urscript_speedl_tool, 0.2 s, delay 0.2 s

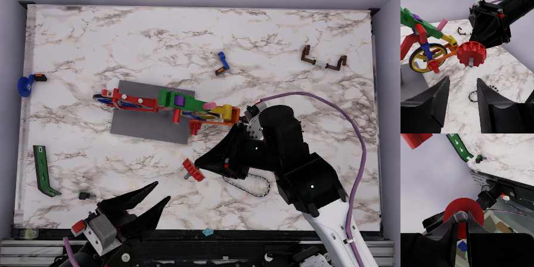R 14 590 -10, -79 59 14, 48 75 -46, 12. L -82 565 -76, 67 -5 74, 70 -30 -65, 33. Camera 853, 1 100 8, 100 -1 0

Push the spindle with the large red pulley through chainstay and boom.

speedl(in_tool([-0.001, -0.001, -0.002, -0.01, 0.01, -0.02]), a=5) # right
rq_move(255) # right
speedl(in_tool([-0.023, 0.027, 0.016, -0.09, -0.07, 0.13]), a=5) # left
rq_move(164) # left
